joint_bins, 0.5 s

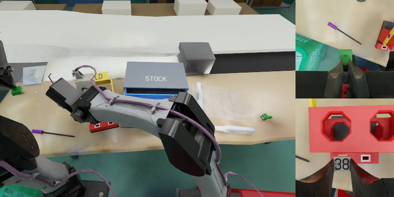R joints 68 120 101 -36 31 40, 257 221 123, 67 26 -69, 32 -95 -5, 26. L joints 40 85 108 -85 4 9, 220 406 302, 40 25 -88, 51 -86 -2, 7. Camera -69 -6 628, 64 3 -77, 7 -100 2

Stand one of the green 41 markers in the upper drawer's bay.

128 129 118 141 128 127 0 127 129 130 126 127 128 0
